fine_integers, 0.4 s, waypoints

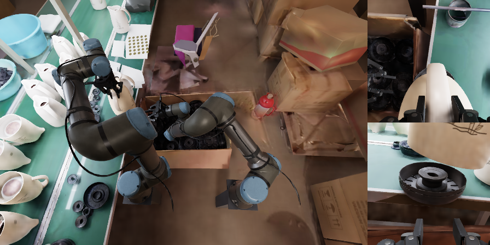R 495 325 30, 4 93 -37, 99 1 11, 40. L 470 455 269, -22 -3 -98, -15 99 0, 35. Camera -120 22 1088, 47 3 -88, 5 -100 -1
49519,32537,3018,-14423,-15690,-10984,4016,47049,45525,26916,2257,-29099,202,3467

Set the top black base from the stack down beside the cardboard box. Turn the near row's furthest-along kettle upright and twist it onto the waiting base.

49110,34582,1470,-14693,-14622,-10186,3979,46750,45921,26776,2453,-29067,260,0
